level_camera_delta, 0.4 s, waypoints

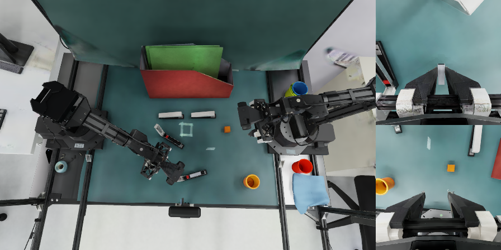R 245 771 233, -26 97 -2, -11 -1 99, 41. L -118 931 119, -1 100 -2, -55 -2 -83, 11. Camera 975, 1 95 30, 100 -1 0

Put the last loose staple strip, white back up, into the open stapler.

R500500500500500500501 L572474587494498488489
